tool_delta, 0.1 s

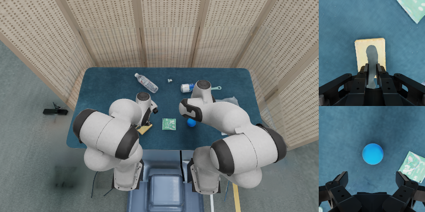R 212 1070 503, 0 100 -1, -93 -1 -36, 85. L -119 1142 460, -7 100 -7, 65 -1 -76, 13. Camera 1218, -1 89 46, 100 1 0

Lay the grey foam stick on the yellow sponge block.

R500500500500500500501 L502496518501498499501
